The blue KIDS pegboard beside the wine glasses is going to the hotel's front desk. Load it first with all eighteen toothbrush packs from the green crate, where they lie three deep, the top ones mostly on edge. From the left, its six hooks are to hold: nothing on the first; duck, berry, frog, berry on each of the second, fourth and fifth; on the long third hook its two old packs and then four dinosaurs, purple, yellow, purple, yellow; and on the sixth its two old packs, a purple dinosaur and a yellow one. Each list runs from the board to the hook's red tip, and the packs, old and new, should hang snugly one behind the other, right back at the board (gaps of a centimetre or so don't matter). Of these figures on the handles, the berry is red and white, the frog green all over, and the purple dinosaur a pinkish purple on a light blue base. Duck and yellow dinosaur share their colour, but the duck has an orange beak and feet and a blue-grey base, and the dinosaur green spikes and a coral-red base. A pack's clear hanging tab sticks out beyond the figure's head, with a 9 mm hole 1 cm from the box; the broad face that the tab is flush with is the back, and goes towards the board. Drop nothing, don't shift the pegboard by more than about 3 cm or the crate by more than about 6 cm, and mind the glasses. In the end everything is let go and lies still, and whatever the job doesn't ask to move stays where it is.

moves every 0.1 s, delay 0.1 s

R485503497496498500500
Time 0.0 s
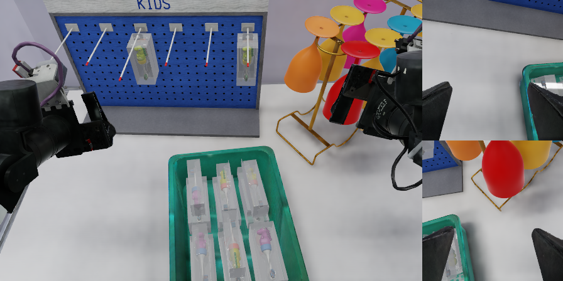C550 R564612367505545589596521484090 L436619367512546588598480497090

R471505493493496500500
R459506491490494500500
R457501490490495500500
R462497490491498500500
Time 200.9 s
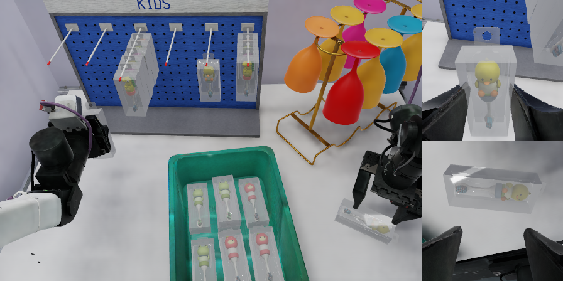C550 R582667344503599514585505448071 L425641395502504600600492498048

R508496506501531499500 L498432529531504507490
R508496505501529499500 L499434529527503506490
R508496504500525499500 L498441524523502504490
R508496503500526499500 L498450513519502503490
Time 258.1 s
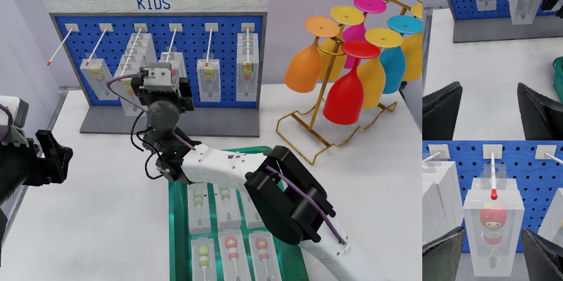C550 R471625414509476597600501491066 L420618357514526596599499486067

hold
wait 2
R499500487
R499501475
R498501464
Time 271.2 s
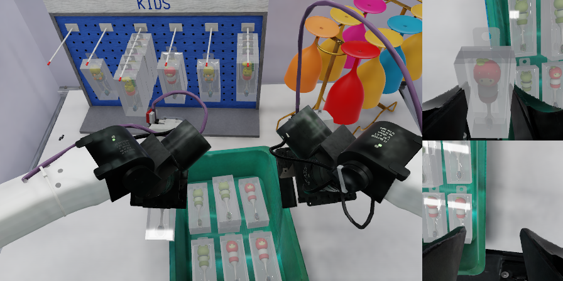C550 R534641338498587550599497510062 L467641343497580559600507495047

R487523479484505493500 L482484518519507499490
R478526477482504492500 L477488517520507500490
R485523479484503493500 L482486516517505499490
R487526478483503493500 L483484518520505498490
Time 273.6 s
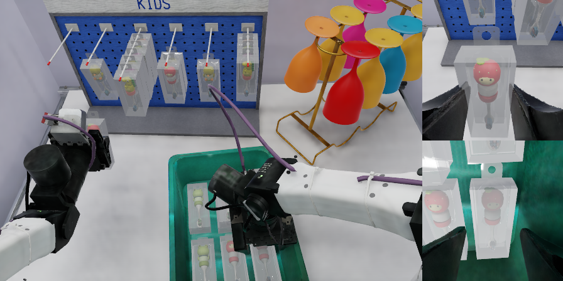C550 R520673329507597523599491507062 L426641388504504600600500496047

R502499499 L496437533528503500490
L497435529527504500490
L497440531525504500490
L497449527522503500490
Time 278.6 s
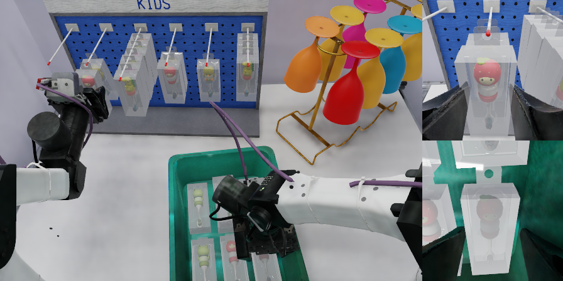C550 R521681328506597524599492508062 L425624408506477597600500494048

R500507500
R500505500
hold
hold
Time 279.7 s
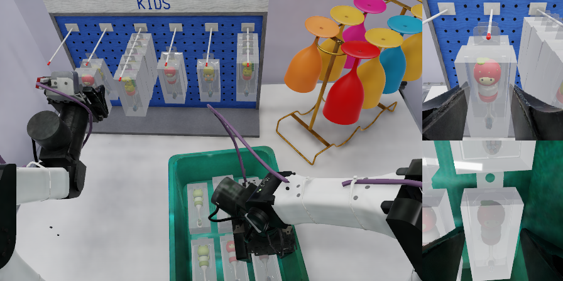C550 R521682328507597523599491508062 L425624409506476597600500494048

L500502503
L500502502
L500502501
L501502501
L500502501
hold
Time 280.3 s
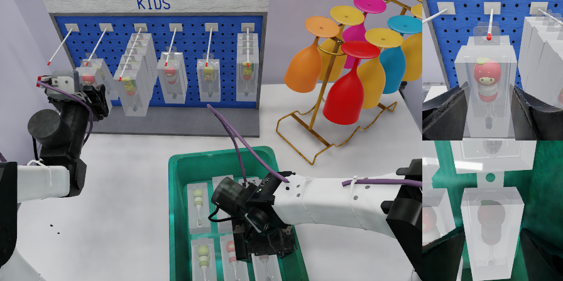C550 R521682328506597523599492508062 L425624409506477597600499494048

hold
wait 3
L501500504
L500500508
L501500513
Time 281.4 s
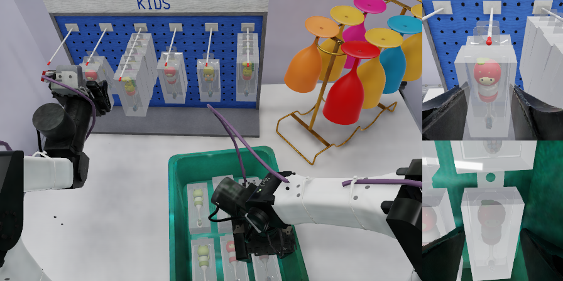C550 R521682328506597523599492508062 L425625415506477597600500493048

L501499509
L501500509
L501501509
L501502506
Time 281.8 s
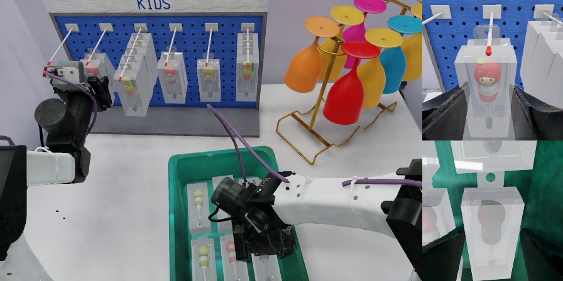C550 R521682328506597523599492508062 L425624418506476597600500493048

L501502503
L501502501
L501502500
L501502500
L501502500
L501502500
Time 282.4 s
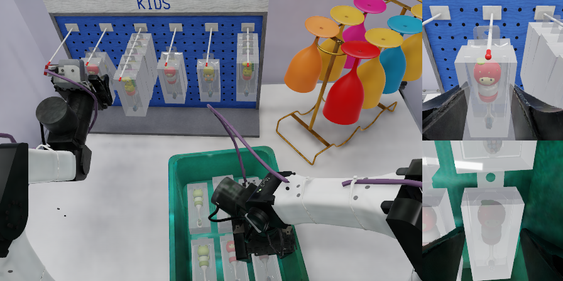C550 R521682328506597523599492508062 L425624418506476597600499494048

L501502500
hold
hold
hold
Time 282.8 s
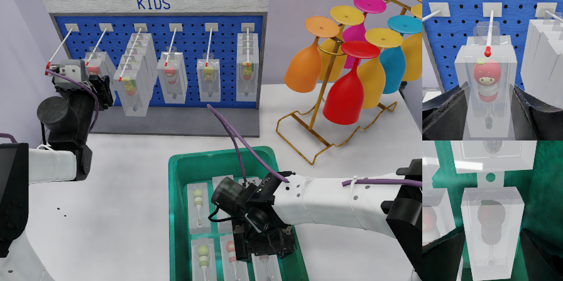C550 R521682328506597523599492508062 L425625418506477597600499494048

hold
hold
R500500500500500499473 L500498500501501501522
R500500500500500499473 L500498500501501501522
R500500500500500499480 L500498500501501501519
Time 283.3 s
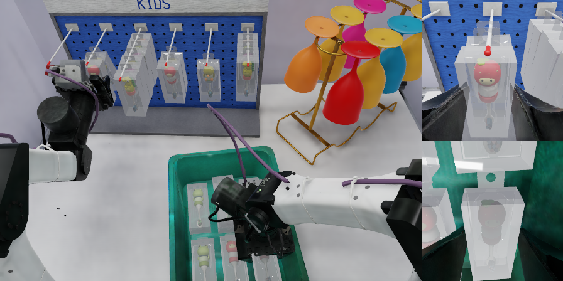C550 R521682328506597523599492508049 L425625418506477597600499494068

R499500501500500500486
R499500501500500500487
R499500501500500500487
hold
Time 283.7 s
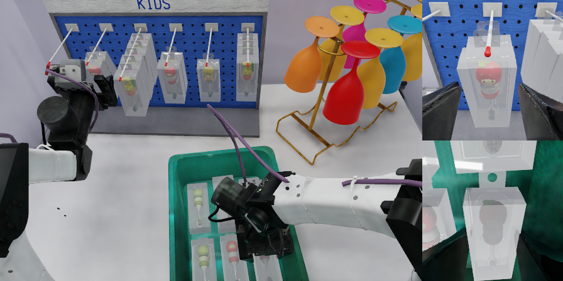C550 R521682328506597523599492508048 L425625418506477597600499494069

L500500488
L500500476
R502490498499500499490 L500501465
R504480496498500497490 L499502456
R505467495498500497490 L496499456499500498500
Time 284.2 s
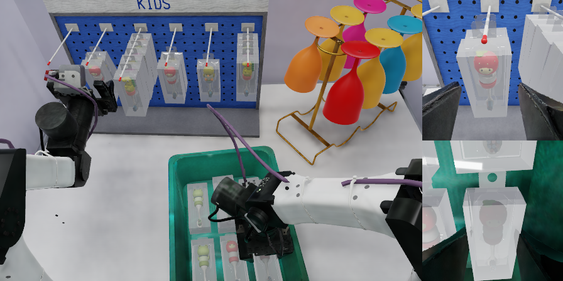C550 R521681327508597522599490508048 L426625410507477597600500493069

R504456496 L494501458497500497500
R503448497 L492506463492502494500
R503442496 L492513467486504491500
R503450496 L494521476483504491500
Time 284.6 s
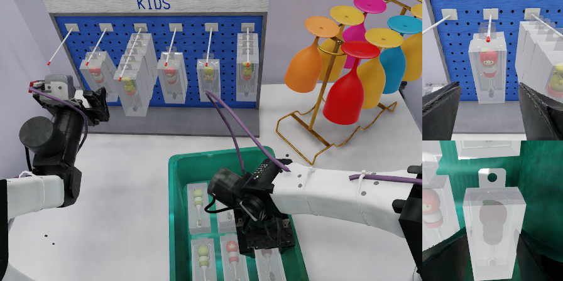C550 R521671328510597521599488508048 L424619401507475597600499492069

R501451500504498504490 L498531478478506489500
R499453503506497505490 L503540479473507487500
R499461503506497505490 L503541483475506489500
R494461511511495509490 L508538482474506489500
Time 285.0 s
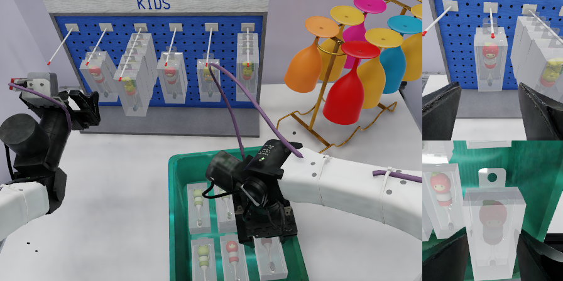C550 R519660329507597523599491508048 L423620395511487599599491488069

R494463516514493510490 L512535481473507489500
R493461526520491512490 L518532479470507489500
R490458536524490514490 L521524478470507489500
R485457546528490515490 L525521476469506490500
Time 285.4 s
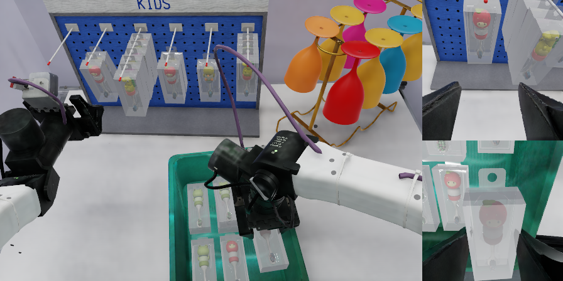C550 R518654331498595532599496516048 L426624391516507598597483485069

R485458553530491514490 L528525474467506491500
R488467544525494511490 L525528477472505493500
R488467545526495510490 L523526474472504494500
R489466546527495510490 L522523471471503495500
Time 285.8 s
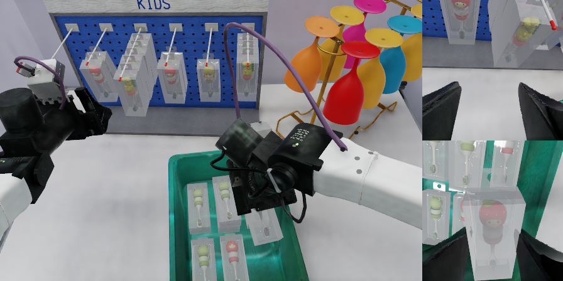C550 R514646343486585551597501524048 L433627386523530593596475484069

R492470539524497508490 L518517476476502495500
R491468543527497508490 L519510473476501496500
R489465545529498509490 L518514470473500497500
R487463550533498510490 L521513465468500497500
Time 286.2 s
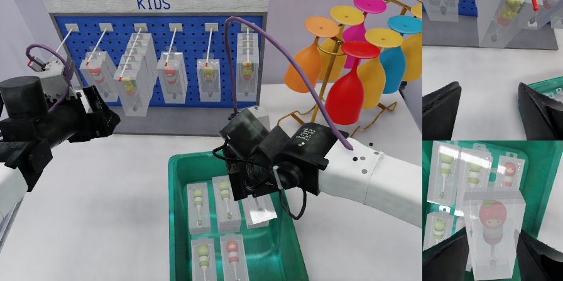C550 R512644353481575564596499529048 L439624380528544585594471484069

R487459553535500510490 L522511463467500498500
R485455553537501510490 L513518470472499499500
R484453552538503511490 L505524475477497500500
R483454550538505511490 L498527481483496500500
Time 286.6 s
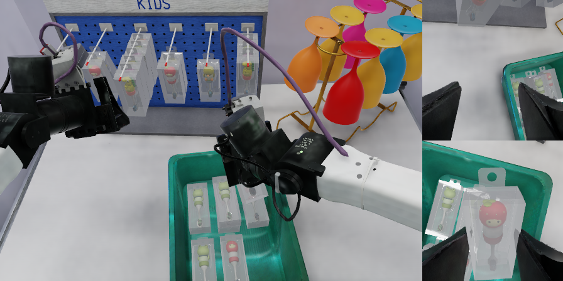C550 R509639365477555580595495530048 L444623374530558575594468487069

R484457548538506510490 L497521487488496500500
R483460545537508510490 L499514492492497500500
R482461541537510510490 L499512494493497500500
R482459537536512511490 L499510495494497500500
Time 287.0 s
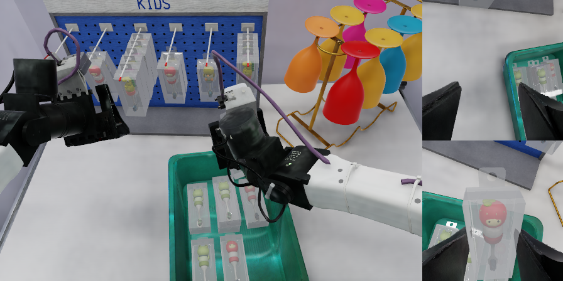C550 R505637376480535592596489525048 L444626372529563573594468490069

R481457532536513512490 L500507497496498500500
R481456528535514513490 L500503498
R484457525534516514490
R485456523533518516490
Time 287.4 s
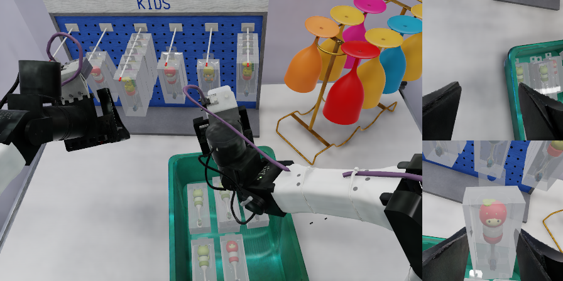C550 R498638386490508599598483511048 L443628371527566570594468494069

R485452522532520518490
R488446521529518519490
R494446518525515519490
R501451513519511517490
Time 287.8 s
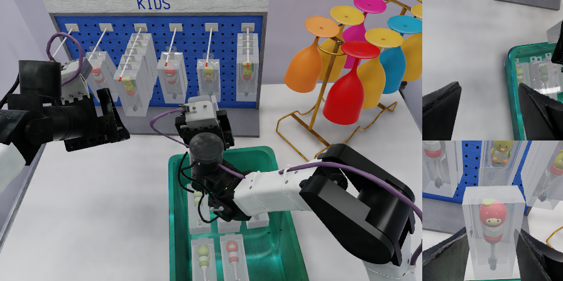C550 R491634394505487599599488493048 L443628371527566570594468494069

R505457511515508514490
R505465509511504511490
R505471508508502509490
R505476510507501507490
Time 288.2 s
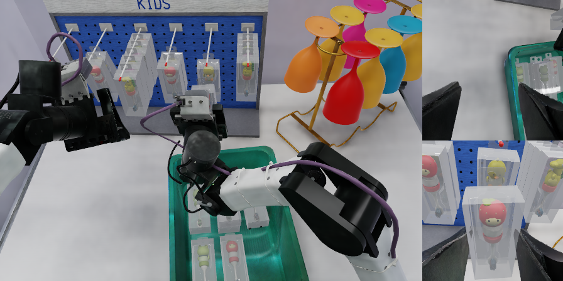C550 R491630396510481598599494488048 L443628371527566570594468494069

R506477511506501507490
R505479512506501507490
R503479511506500506490
R502479508506500506490
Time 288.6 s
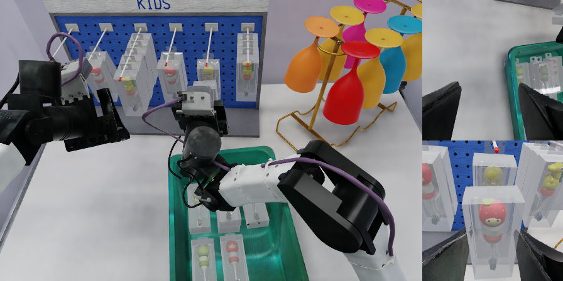C550 R492630399513480597599495486048 L443628371527566570594468494069

R502480506506499505490
R502480504505499505490
R502479503505499505490
R502479503505499505490
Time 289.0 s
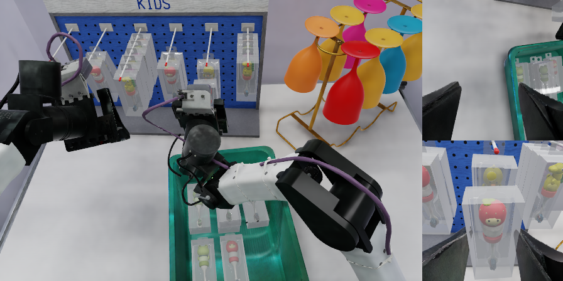C550 R492630400513480597599495486048 L443628371527566570594468494069

R501479503505499505490
R501480502505499505490
R501483501505498504490
R500487499504498503490
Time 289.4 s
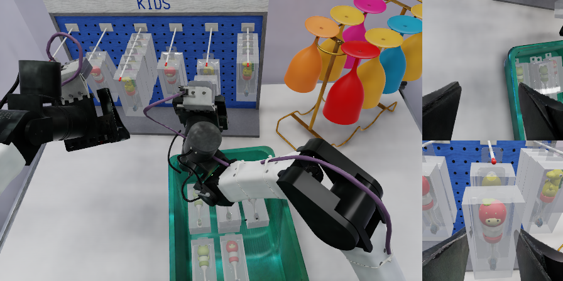C550 R492627401513478597599498486048 L443628371527566571594468494069

R500491498502499502490
R500493498
R501495498
R501496498
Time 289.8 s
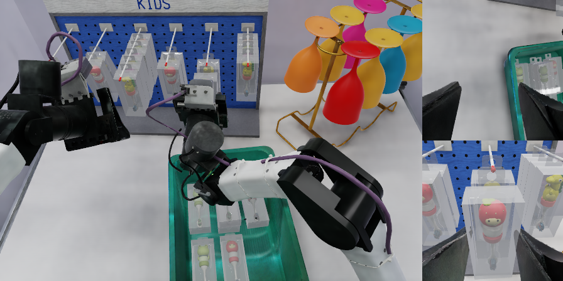C550 R492626401513476596599500487048 L443627371527565571594468493069

R501495499
R501495499
R501496499
R501496499
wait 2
R499503500
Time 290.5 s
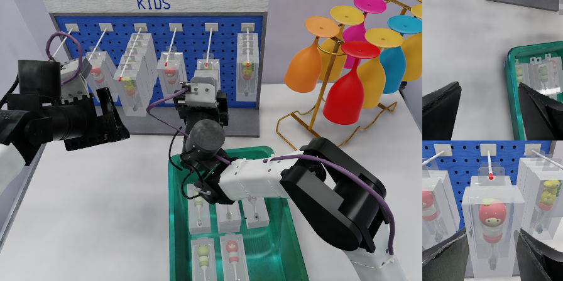C550 R493624401513476596599501487048 L443627371527565571594468493069

R499504500
R499504500
R500505502
R500505505
R500505505
R500504504
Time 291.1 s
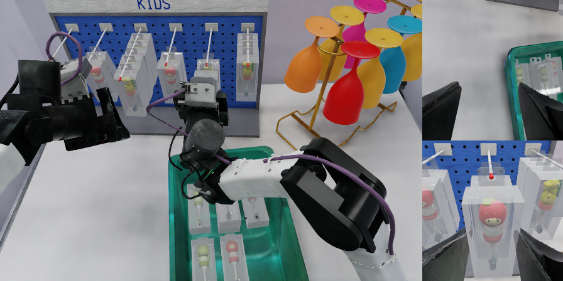C550 R493624401513476596599500487048 L443627371527565571594468493069

R501504504
R501504504
R501504504
R501504504
R500504504
R499504503
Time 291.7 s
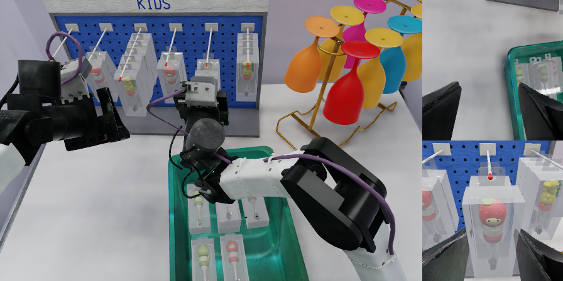C550 R493624401513476596599500486048 L443627371527565571594468493069

R498504501
R498506501
R498507500
R498507500
R498506500
R498506501
R498506502
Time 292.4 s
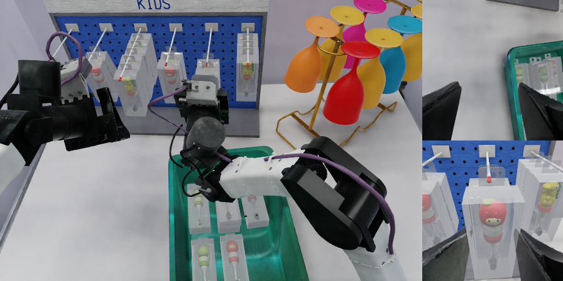C550 R493624402513476596599501486048 L443627371527565571594468493069

R498504502
R499501502
R500498501
R500496501
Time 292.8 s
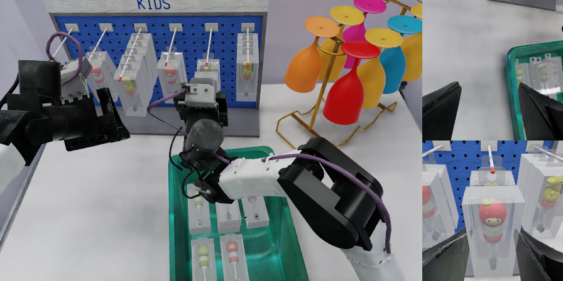C550 R492626402513477596599499487048 L443627371527565571594468493069

R501496501
R501496501
R501497500
R501497500
R501498500
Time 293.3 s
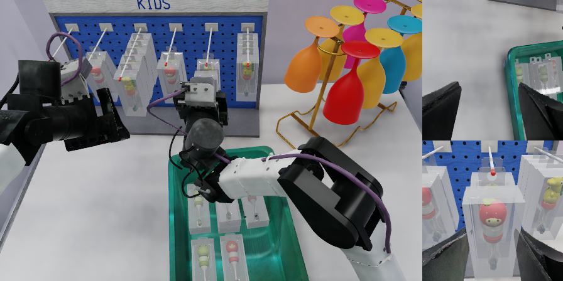C550 R493626403513476596599500487048 L443627371527565571594468493069

hold
R501498500
hold
R501498502
R501498504
R501498503
R500499502
hold
R498501500
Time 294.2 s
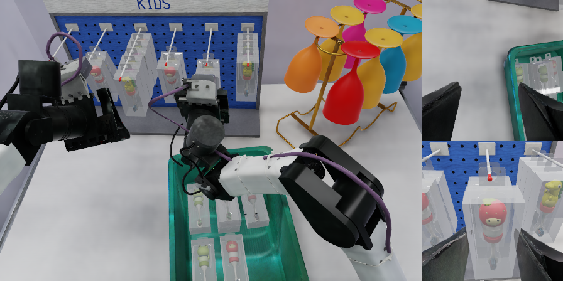C550 R493625403513476596599500486048 L443627371527565571594468493069

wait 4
R498502504
R498503508500498499490
R498503514
R500504516
R500504516
R500503513
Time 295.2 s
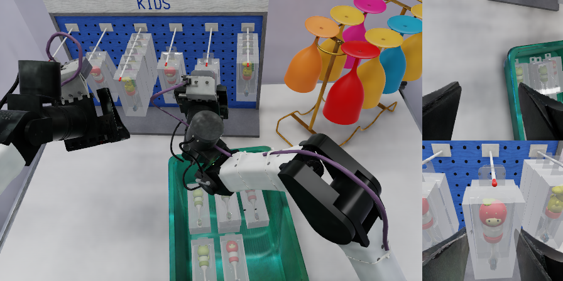C550 R493625408512476596599500488048 L443627371527565571594468493069

R500503511
R501502510499500500490
R502502511
R503502511500501501490
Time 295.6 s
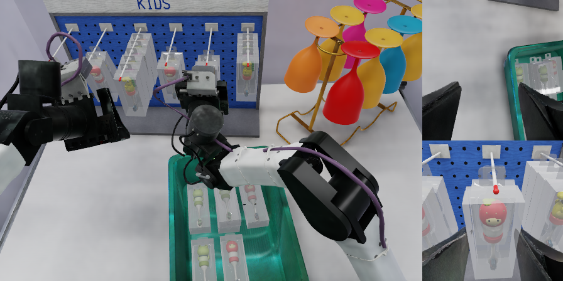C550 R493625410512476596599500488048 L443627371527565571594468493069

R502502508
R502502504
R501501502
hold
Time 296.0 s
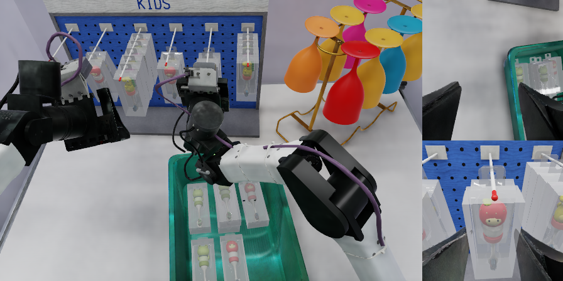C550 R493625412512476596599500488048 L443627371527565571594468493069

hold
hold
R501502501
hold
hold
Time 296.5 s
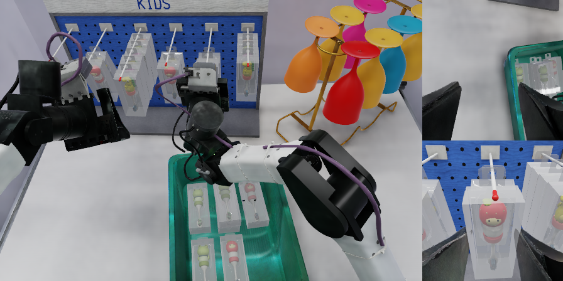C550 R493625412512476596599500488048 L443627371527565571594468493069

hold
hold
R501498500
R501498499
R501499499500500500518
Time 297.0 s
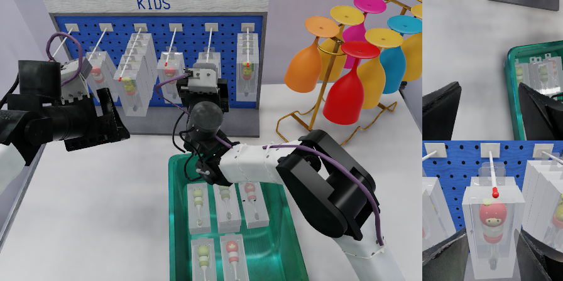C550 R493626413512476596599500487049 L443627371527565571594468493069

R501499499500500500519
R501499499500501500516
hold
hold
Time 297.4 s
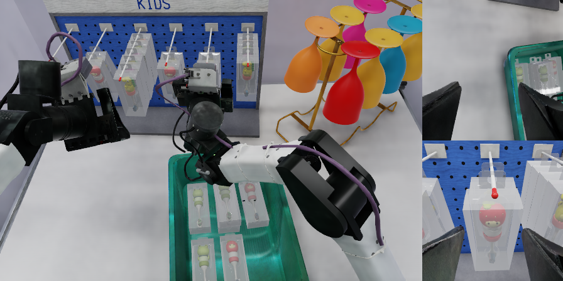C550 R493626413512476596599500487066 L443627371527565571594468493069

hold
hold
R499500487
R499501475
R498502463
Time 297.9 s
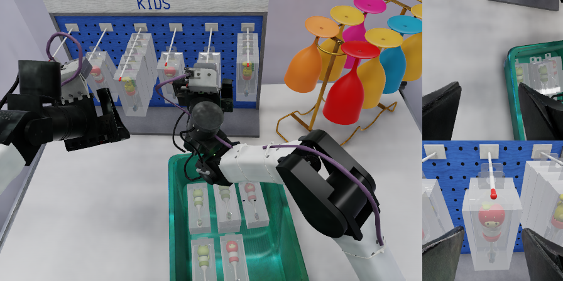C550 R494626412514476596599501486066 L443627371527565571594468493069

R497501454
R504490451499499501500
R514481452499499502500
R531479459496499503500 L513507499496500502500
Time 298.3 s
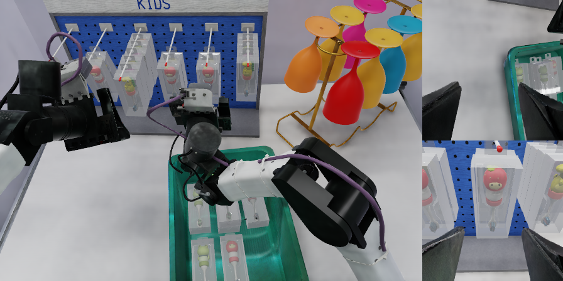C550 R493630398511480597599497489066 L444627371527565571594468493069

R540480466493499503500 L527513497492499504500
R542486471491499503500 L536518496488498505500
R542495475488498501500 L535521497486494506500
R543504477486498499500 L529517499486490507500
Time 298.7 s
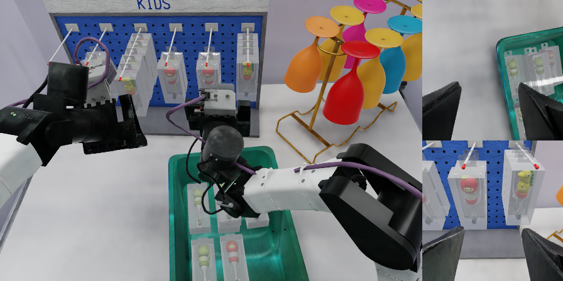C550 R505621388511485598599502490066 L457634368528574561595472490069

R544512478484497496500 L528513500488489507500
R531515484486497496500 L517506501491489506500
R529516483486496496500 L516508501491489506500
R530518482485495495500 L517510500490489507500
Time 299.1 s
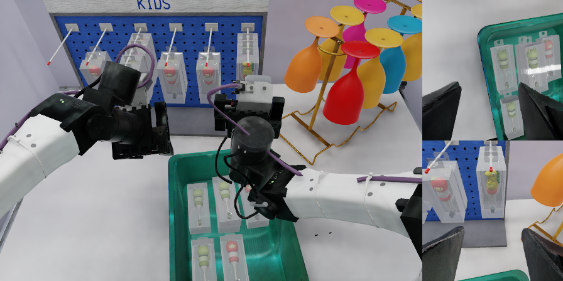C550 R516619383510493599600503491066 L466638367522581555597477495069

R538522477483495494500 L525512500489489508500
R532517481486496495500 L521510499491491507500
R532515480486496496500 L519511498490491507500
R532520479484496496500 L518511498490490508500
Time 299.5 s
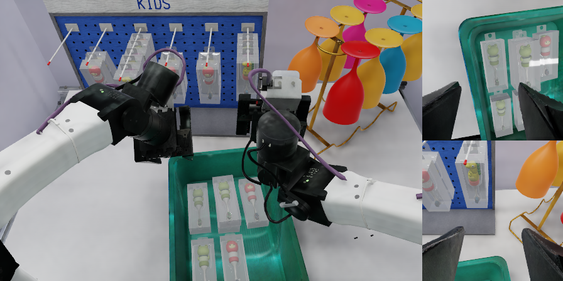C550 R525616379507500600600503493066 L476643366518586547598481497069

R539525476481495494500 L525511498489490508500
R532522479485497495500 L520510497491492507500
R532521478485496496500 L518513495490492508500
R531525477483496495500 L517512495489491509500
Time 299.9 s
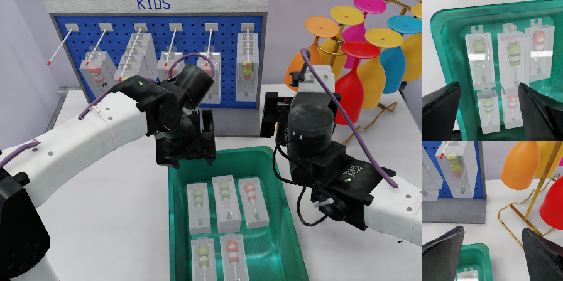C550 R536615373504511599600502496066 L486647365512591539599487501069

R538528475480495494500 L525513497488491510500
R530524479484496495500 L519512496490492509500
R530521477484495496500 L514515492490493509500
R529521477483495496500 L508515492491492510500
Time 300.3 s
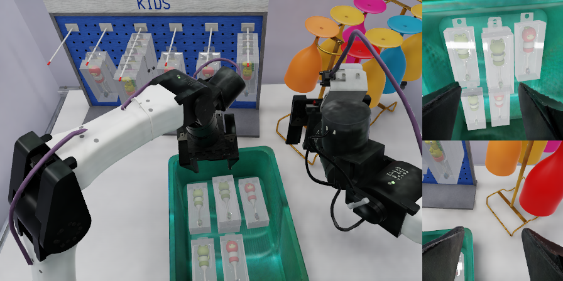C550 R545616368503520598600501497066 L495651364507595531600491503069

R536520475482495496500 L514514495491492509500
R527514478486496498500 L510512496493493508500
R526508477487494499500 L503516494494494508500
R526507477486493498500 L495517494495494507500
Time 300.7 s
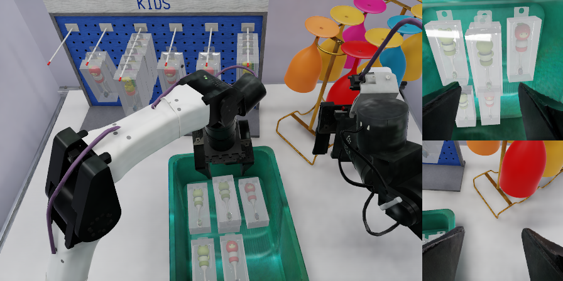C550 R557619361501533594600500498066 L501656363502597525600496507069

R532507476485494498500 L494517497497494506500
R524506479487494498500 L495517498497495506500
R516507479488492498500 L495520498497496506500
R512509481488492498500 L494521499498496505500
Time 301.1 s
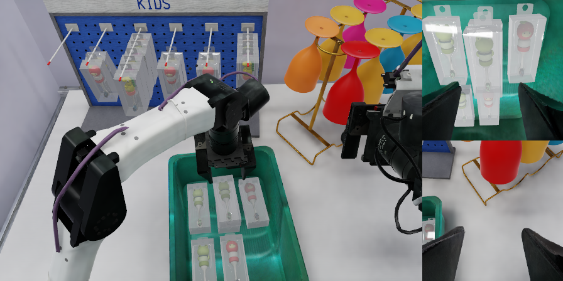C550 R566618357501540592600501499066 L502658363501597523600497508069

R514508483489493498500 L493521499498496505500
R512506485491494498500 L493519499499496505500
R508504487493493499500 L494515500499496504500
R505504488494494499500 L495513501500496504500
